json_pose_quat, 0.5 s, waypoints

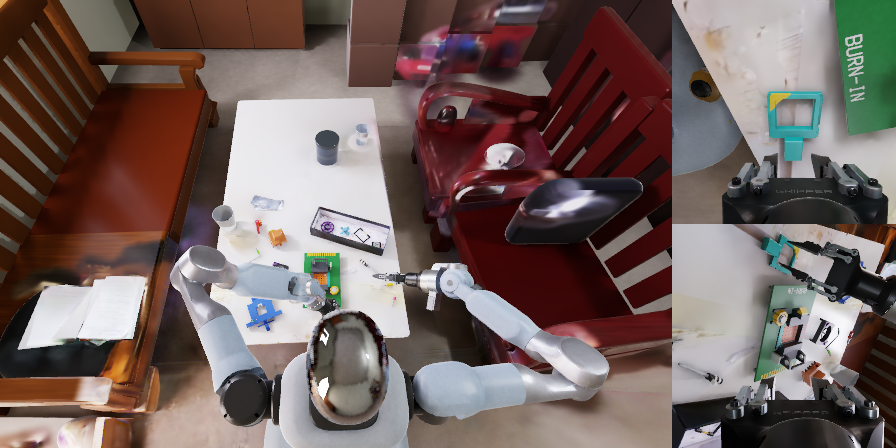R 421 -158 211, 36 71 -61, -21 69 69, 40. L 312 -26 40, -13 -48 -87, 96 -27 0, 37. Camera -90 32 1383, 53 -3 -85, -3 -100 2
{"right": {"position": [0.421, -0.158, 0.211], "rotation": [0.213, -0.024, 0.896, 0.390], "gripper": 0.040}, "left": {"position": [0.312, -0.026, 0.040], "rotation": [0.158, 0.769, 0.585, -0.205], "gripper": 0.037}}

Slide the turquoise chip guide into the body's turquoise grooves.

{"right": {"gripper": 0.041}, "left": {"position": [0.310, -0.035, 0.013], "rotation": [0.157, 0.768, 0.586, -0.205], "gripper": 0.036}}
